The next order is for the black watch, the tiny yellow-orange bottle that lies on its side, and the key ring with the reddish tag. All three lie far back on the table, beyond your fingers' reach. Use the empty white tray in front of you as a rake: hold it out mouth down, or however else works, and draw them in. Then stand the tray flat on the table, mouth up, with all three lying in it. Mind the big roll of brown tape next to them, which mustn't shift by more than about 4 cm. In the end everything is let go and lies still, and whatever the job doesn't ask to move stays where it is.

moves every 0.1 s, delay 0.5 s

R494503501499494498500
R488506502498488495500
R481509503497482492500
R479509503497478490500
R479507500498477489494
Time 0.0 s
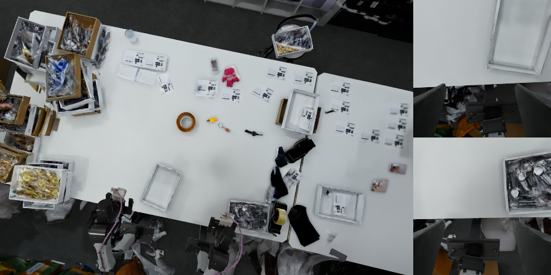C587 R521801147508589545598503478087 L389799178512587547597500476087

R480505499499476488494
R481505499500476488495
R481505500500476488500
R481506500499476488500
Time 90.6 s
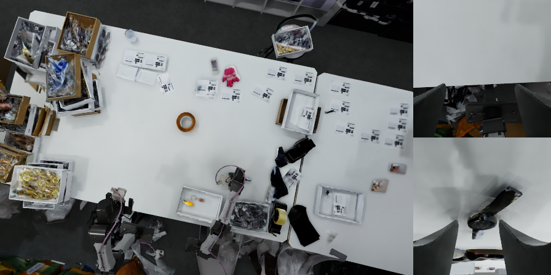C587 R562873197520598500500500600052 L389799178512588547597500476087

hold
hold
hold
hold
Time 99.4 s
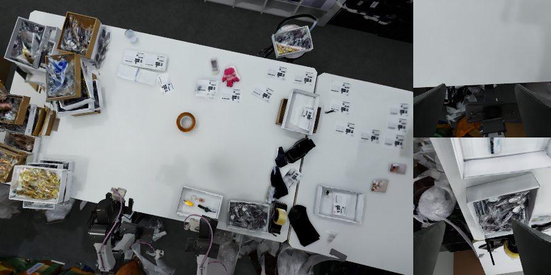C587 R513834131514599507528490595086 L389799178512588547597500476087

hold
hold
hold
hold
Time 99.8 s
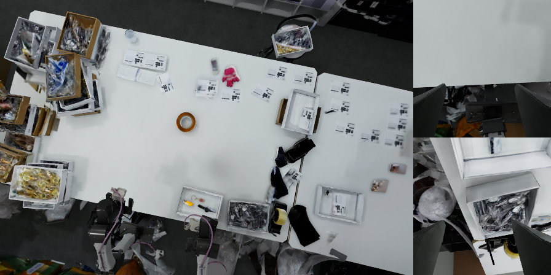C587 R513834131514599507528490595086 L389799178512588547597500476087

done
